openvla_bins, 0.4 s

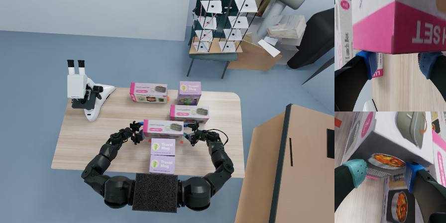R 104 111 1147, -79 -25 55, 4 -93 -36, 50. L -150 96 1148, 52 -44 73, -4 84 54, 50. Camera 1230, 0 -33 -94

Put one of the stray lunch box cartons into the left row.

59 102 133 126 137 129 137 60 105 133 128 105 111 140
